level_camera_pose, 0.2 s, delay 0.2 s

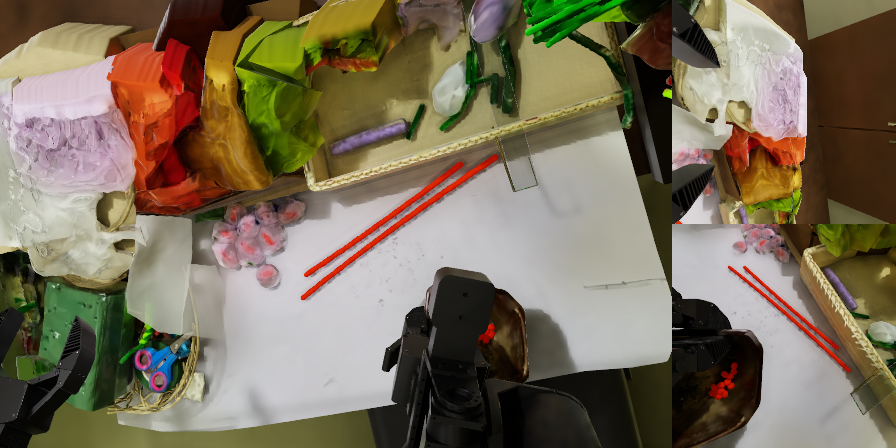R -172 727 -188, -32 93 19, 93 35 -14, 5. L -589 603 -177, 1 58 82, 100 1 -2, 94. Camera 855, -36 93 -10, 93 36 0
R457682203468593519593535486005 L353651206501558582600501498094

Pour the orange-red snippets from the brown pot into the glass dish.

R450680199452587508582548470000
